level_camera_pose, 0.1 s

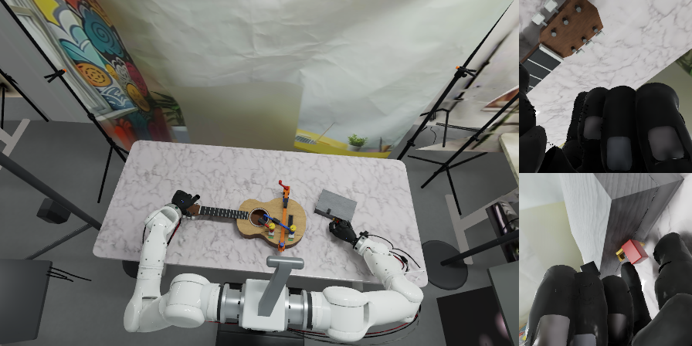R 402 1387 497, -10 87 48, 78 37 -50, 29, tips 16 -133 210, 30 -158 195, 12 -122 113, 25 -126 115, 25 -115 98. L -327 1241 531, 10 99 -1, 13 0 99, 57, tips -31 132 197, -20 198 201, -9 130 109, -4 126 98, 9 126 85. Camera 1416, 0 87 50, 100 0 0
R600847374490587548578537450029t500500500i500500500m500500500r500500500l500500500 L418810383510599499513500599057t500500500i500500500m500500500r500500500l500500500

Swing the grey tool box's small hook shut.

R600848375490587548578537450027 L418810383511599499513500599059
